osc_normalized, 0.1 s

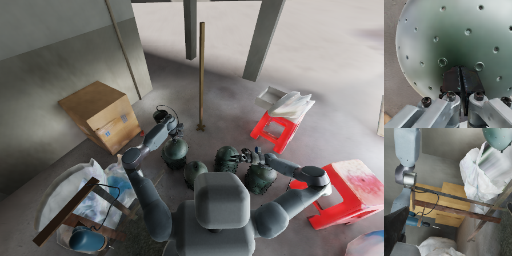R 430 -183 507, 4 100 3, 26 2 -96, 101. L 638 220 427, 12 -1 -99, -97 -21 -12, 3. Camera -110 78 1475, 66 0 -75, -2 -100 -2

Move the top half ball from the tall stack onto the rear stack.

[0.000, 0.000, 0.000, 0.000, 0.000, 0.000, -1.00, -0.059, -0.052, 0.016, -0.006, 0.005, 0.008, 0.70]
